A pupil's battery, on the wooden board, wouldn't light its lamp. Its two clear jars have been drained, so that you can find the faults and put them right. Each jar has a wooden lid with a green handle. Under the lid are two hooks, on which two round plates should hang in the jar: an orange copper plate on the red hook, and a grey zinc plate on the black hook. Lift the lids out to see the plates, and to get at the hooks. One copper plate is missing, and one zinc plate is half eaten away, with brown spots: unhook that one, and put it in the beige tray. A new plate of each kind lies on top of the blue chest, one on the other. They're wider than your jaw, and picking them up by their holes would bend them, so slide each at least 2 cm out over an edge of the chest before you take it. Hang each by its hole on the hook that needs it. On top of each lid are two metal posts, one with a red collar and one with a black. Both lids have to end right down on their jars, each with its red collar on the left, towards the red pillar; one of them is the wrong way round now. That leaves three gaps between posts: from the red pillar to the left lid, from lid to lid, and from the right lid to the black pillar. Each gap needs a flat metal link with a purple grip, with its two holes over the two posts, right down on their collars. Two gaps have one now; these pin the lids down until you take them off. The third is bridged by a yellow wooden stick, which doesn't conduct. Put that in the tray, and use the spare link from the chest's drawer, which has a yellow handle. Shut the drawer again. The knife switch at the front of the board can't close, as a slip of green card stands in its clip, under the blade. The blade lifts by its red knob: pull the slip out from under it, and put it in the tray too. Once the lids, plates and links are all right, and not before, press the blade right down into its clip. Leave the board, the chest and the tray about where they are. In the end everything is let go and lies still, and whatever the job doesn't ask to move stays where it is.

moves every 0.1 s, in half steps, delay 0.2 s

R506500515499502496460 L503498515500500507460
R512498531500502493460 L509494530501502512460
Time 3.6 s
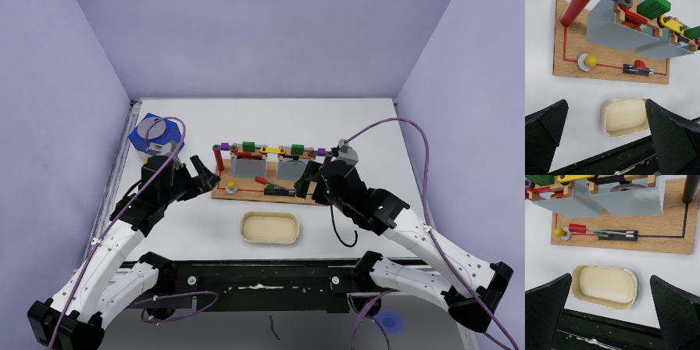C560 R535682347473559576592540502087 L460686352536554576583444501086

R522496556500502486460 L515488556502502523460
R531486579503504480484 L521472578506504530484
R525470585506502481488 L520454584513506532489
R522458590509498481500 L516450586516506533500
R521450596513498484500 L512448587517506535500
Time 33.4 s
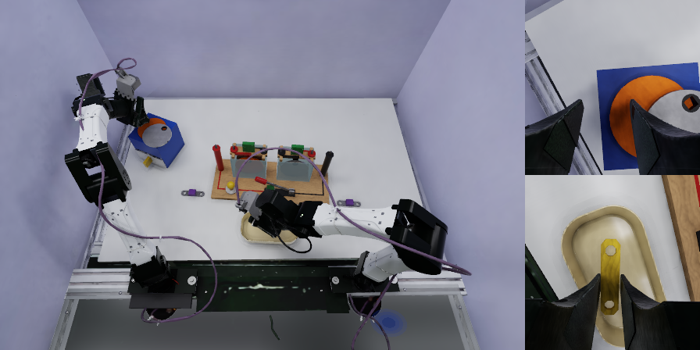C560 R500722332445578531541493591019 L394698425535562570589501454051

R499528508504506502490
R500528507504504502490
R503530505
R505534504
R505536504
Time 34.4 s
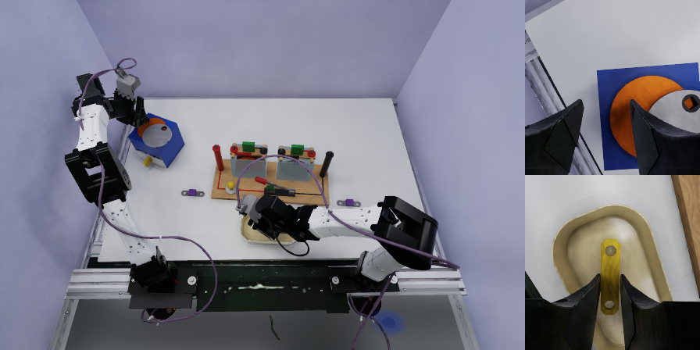C560 R499728332444577532541493591019 L394698425535562570589502454051

R510518503
R510516503
R505510504
R500502503
hold
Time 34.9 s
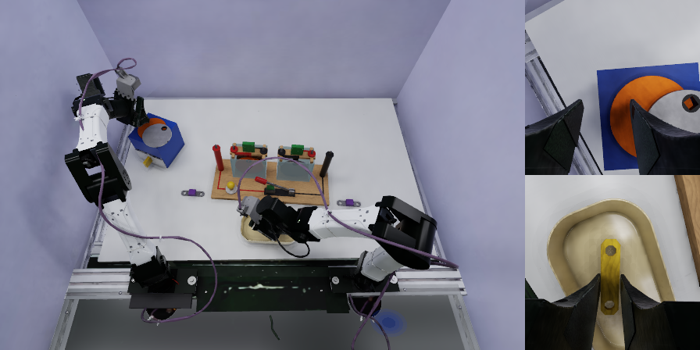C560 R500730332445577532542492590019 L394698425535562570589502454051

hold
hold
hold
hold
R502502499499500498515
R502502499500500500515
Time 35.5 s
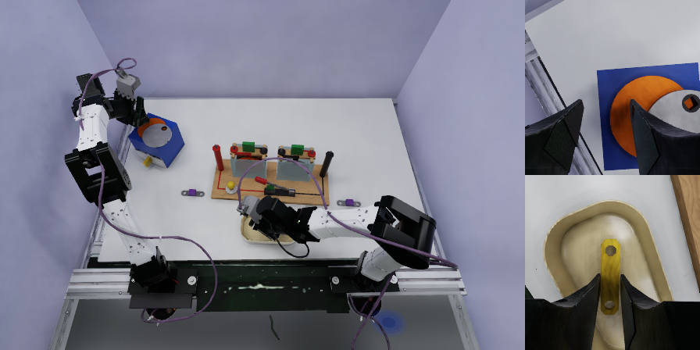C560 R499730333445576534543491590019 L394698425535562570589502454051

R502502499500500500513
hold
R502482499
R502462499
R500428503500502500500
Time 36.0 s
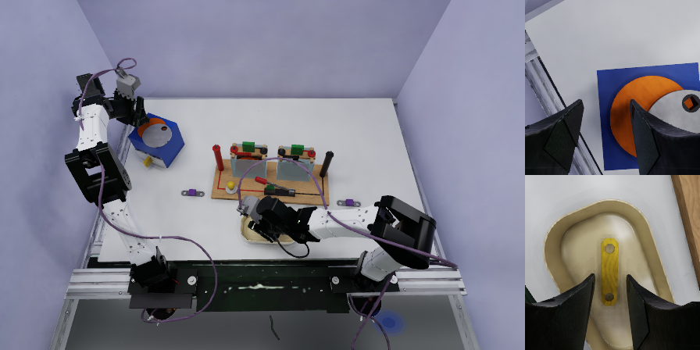C560 R500730333445577534543491590033 L394698425535562570589502454051

R496390508502504503500
R485376528509516509500
R487384541514526512500
R495416552514538510500
R498436560514544510500
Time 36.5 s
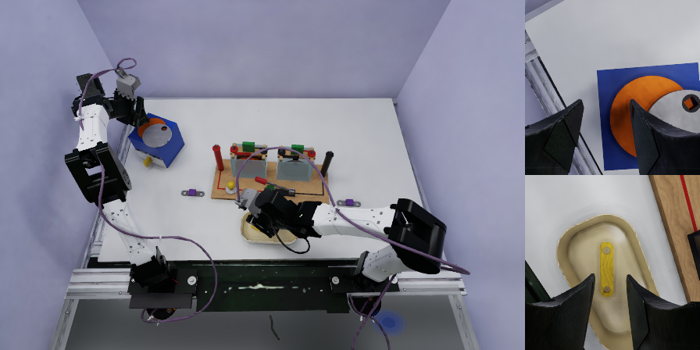C560 R498718335444575537546491588033 L394698425535562570589502454051

R495434569516550513500
R488430577520552515500
R486430581521554517530
R485430584523556518530
R486426585524556520523
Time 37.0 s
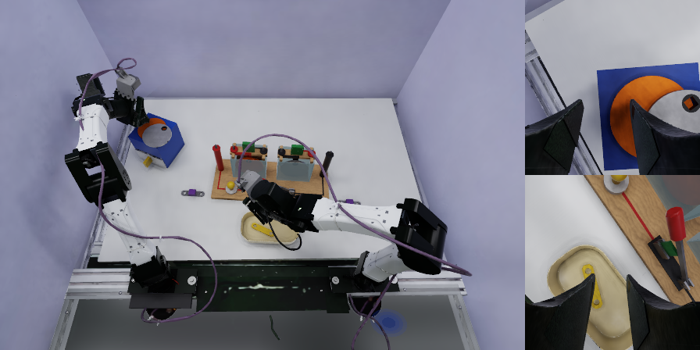C560 R496708344452567556567487573037 L394698425535562570589502454051

R485422586525556522500
R484420589526556523500
R486418588527558525500
R489418588527558525500
R493418588527560525500
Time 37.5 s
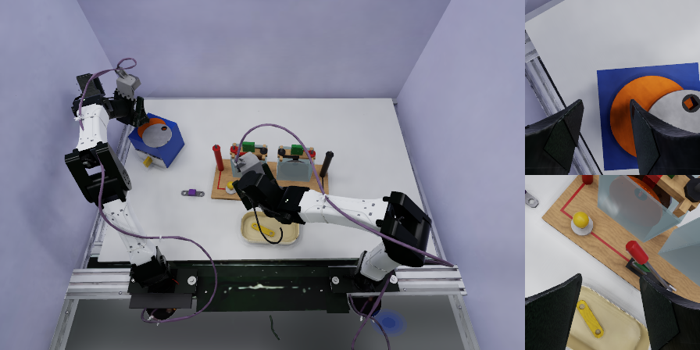C560 R493700357466556575586486549063 L394698425535562570589502454051

R496418588528560522500
R500420588528560522500
R510428584524558517500
R518436578520556515500
R524458573517548510500
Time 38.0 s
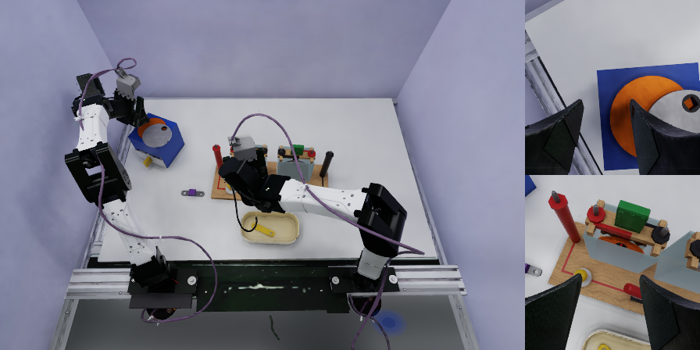C560 R487689370484541590598494520063 L394698425535562570589502454051

R528478568513538505500
R532506563508528501500
R529516558504518499500
R521512554506512501500
R514500541507508503500
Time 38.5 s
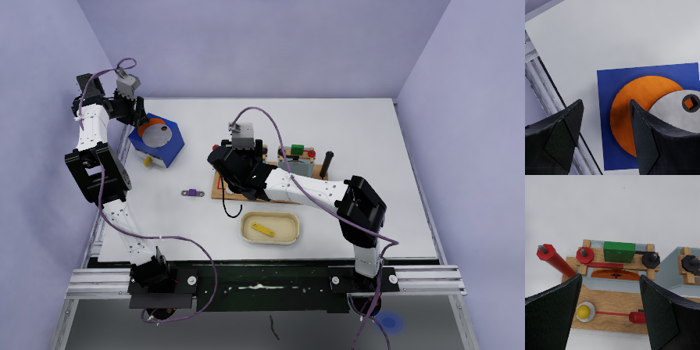C560 R488687381502534594600498499063 L394698425535562570589502454051

R510500535507506503500
R511506529
R513514530
R518518529500504493500
R520520528499502491500
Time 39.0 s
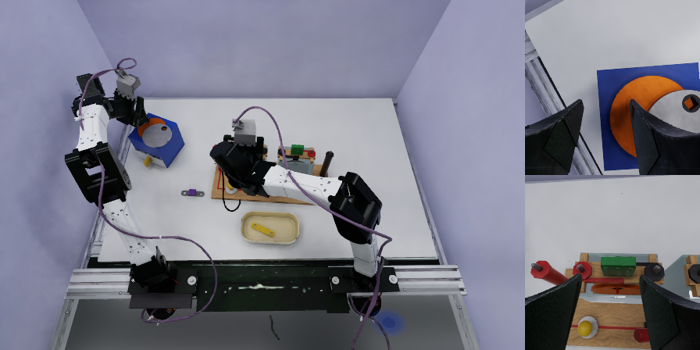C560 R488689386503531595600503495063 L394698425535562570589501454051

R517520525499502491500
R514520524498500494500
R512516521498500494500
R513514515497500492500
R514510512497500492500
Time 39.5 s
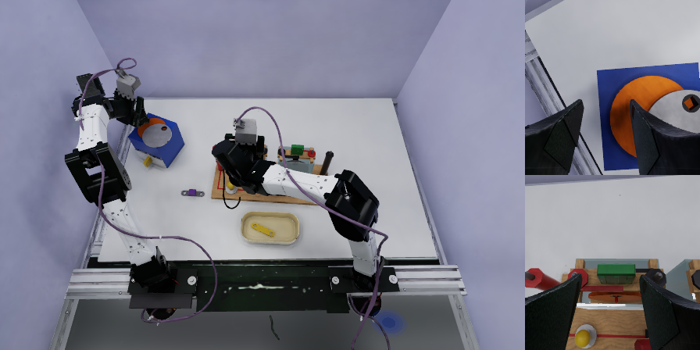C560 R488691389505530595600503494063 L394698425535562570589501454051

R512508511497500492500
R512508511497500492500
R512508511497500492500
R512506511498500494500
R507504507
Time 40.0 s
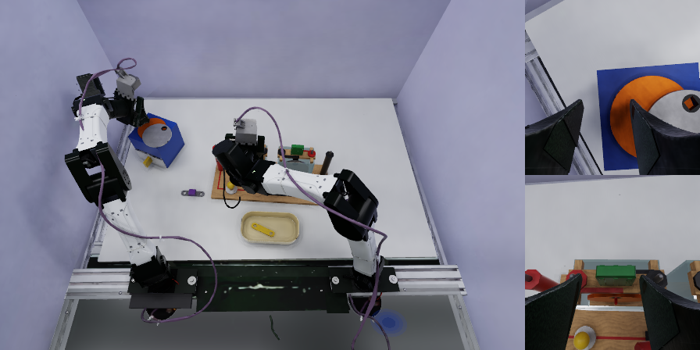C560 R489692390505530595600502494063 L394698425535562570589501454051

R504502502
hold
hold
hold
R499500498500500500463
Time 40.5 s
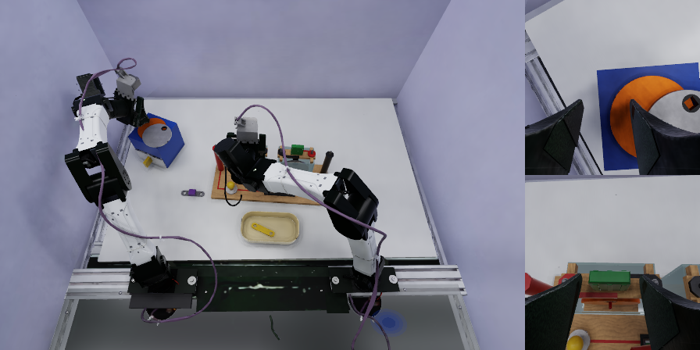C560 R490692391506531595600500494063 L394698425535562570589501454051

R499502498500500500463
R499500498500500500471
R499500498500500500486
R499500498500500500486
R499500498500500500486
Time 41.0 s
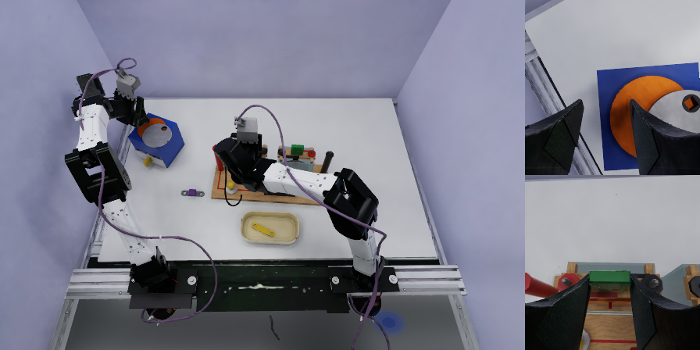C560 R490693391506531595600500494040 L394698425535562570589501454051

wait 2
R500486500
R500474500
R500450500
R500426500500498500490
R500394500
R500364500
R500340500505500507490
R503328500509500509490
R508340497507502507490
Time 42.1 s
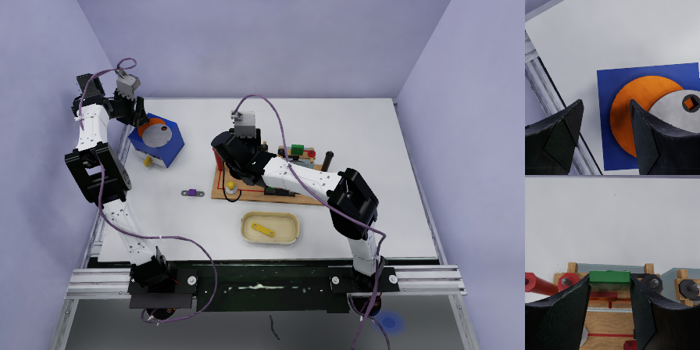C560 R490686391506534594600496495040 L394698425535562570589501454051

R511360495506502505490
R513392494
R511420495
R511448495
R508460497
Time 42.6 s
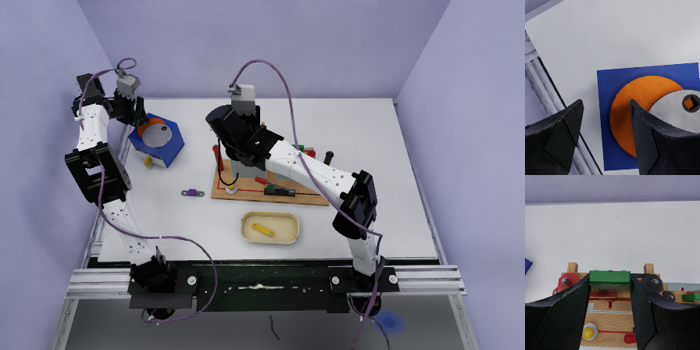C560 R489664391505533594600499496040 L394698425535562570589501454051

R506458498506502505490
R504452499509502509490
R503446500510502510490
R503444500510502510490
R503446500510502510490
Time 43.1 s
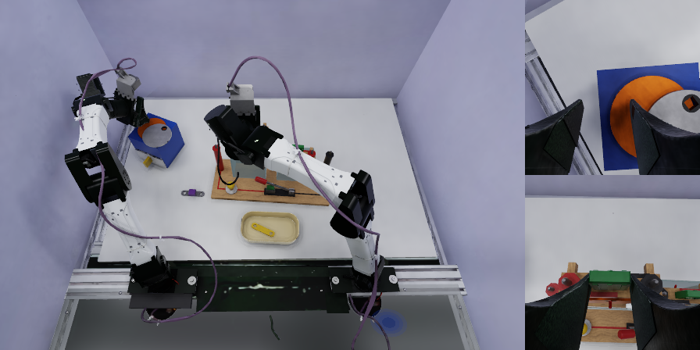C560 R490665391506535593600494496040 L394698425535562570589501454051

R503458500509502509490
R504476499505502504490
R506486498
R506486498
R506486498
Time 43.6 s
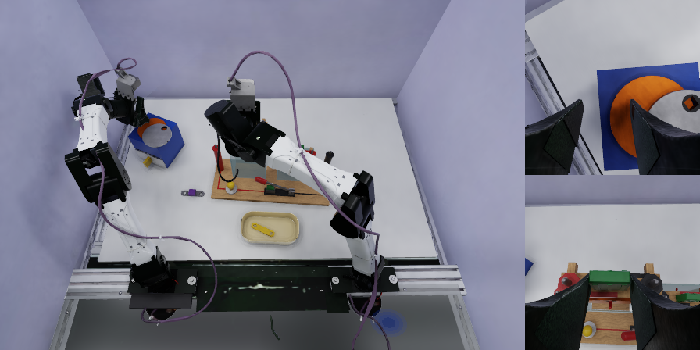C560 R489660391505533594600498496040 L394698425535562570589501454051

R506486498
R504486499
R504486499
R503488498
R502488499
R502490499
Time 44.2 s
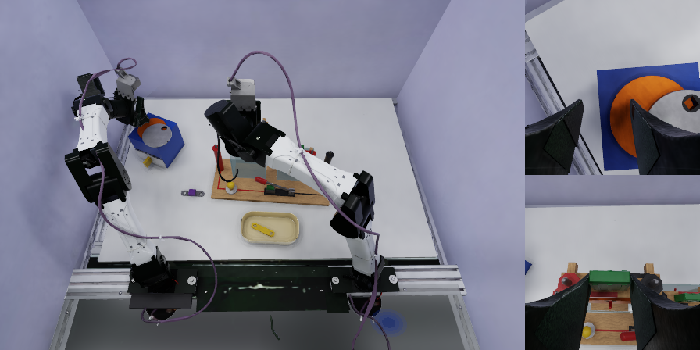C560 R490660391506532594600497495040 L394698425535562570589501454051

R500494500
hold
R498504501
R498506501
R498506501
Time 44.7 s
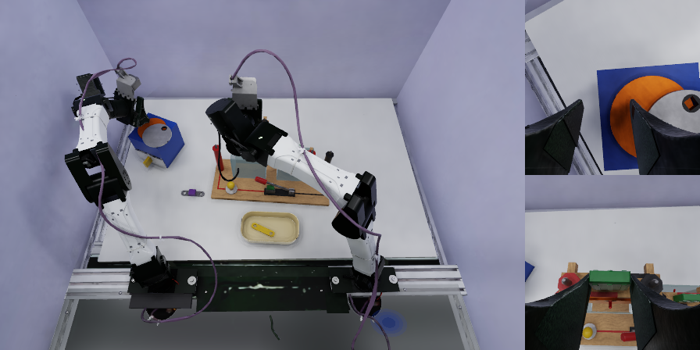C560 R490658391506531595600499494040 L394698425535562570589501454051

R497506500
R498506501
R498506501
R498506501
R497506500
R504502495499492498490 L500482500
R510496490499484498490 L502464499
R522490482499470498490 L508444497502500499500
R529476475498458501490 L514430492503502498500
R533464474501450504490 L538444474505504494500
R532456480502446506490 L562454456508506490500
R522464482502446503490 L584460441512508486500
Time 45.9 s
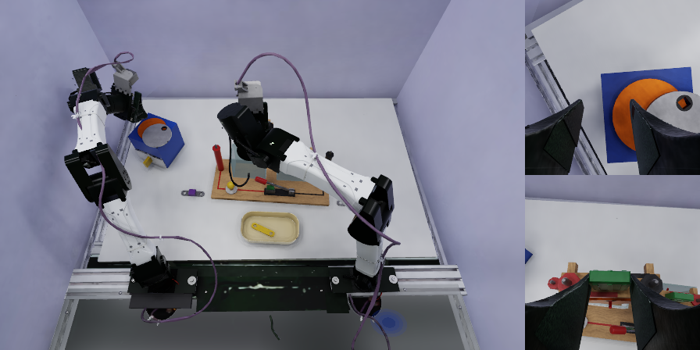C560 R494658387496533594600497506040 L394692426535561571589503454051

R507480483501448502490 L594444442522510487500
R496494483499450498490 L589430452531510488500
R493504483498452497490 L585430457534510489500
R496504483496452498490 L583440459532510487500
R500498483497454500490 L587448456530510487500
